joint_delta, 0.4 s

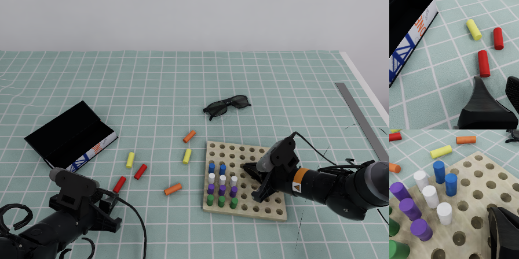R joints 16 109 -28 -37 -46 10, 331 -114 25, 58 60 -55, 71 -70 -1, 0. L joints -21 85 -6 4 -37 -1, 257 209 34, 71 -26 -65, -35 -94 0, 30. Camera 25 32 554, 63 -2 -78, -2 -100 2

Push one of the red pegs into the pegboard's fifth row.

R501498497491519509500 L507628432516444498501
